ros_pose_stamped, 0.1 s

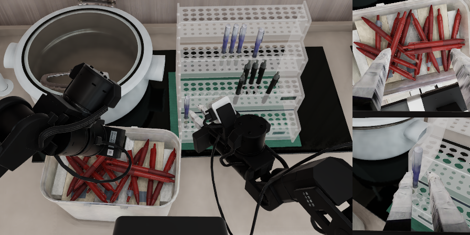R 446 -58 138, 81 53 -24, 55 -84 0, 21. L 315 108 248, 42 -22 -88, -25 -96 12, 71. Camera -1 -4 854, 52 -1 -86, 0 -100 2
right_pose: {position: {x: 0.4459, y: -0.0583, z: 0.1380}, orientation: {x: -0.756, y: -0.225, z: -0.589, w: 0.175}}
right_gripper: {position: 0.0207}
left_pose: {position: {x: 0.3147, y: 0.1080, z: 0.2481}, orientation: {x: 0.964, y: -0.108, z: 0.227, w: 0.088}}
left_gripper: {position: 0.0709}

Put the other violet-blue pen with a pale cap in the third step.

right_pose: {position: {x: 0.4568, y: -0.0509, z: 0.1251}, orientation: {x: -0.755, y: -0.223, z: -0.591, w: 0.175}}
right_gripper: {position: 0.0210}
left_pose: {position: {x: 0.3153, y: 0.1176, z: 0.2397}, orientation: {x: 0.955, y: -0.164, z: 0.232, w: 0.085}}
left_gripper: {position: 0.0461}
